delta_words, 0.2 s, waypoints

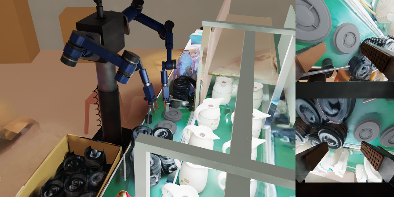R 53 1053 1398, 31 89 -33, 30 24 92, 71. L 139 1150 1529, 8 91 -40, 11 -41 -91, 75. Base. Camera 1283, 0 56 83, 100 0 0

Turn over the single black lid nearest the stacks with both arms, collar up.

R down 1 away 2 tipnear 1 close 1 L down 1 near 1 B500500500
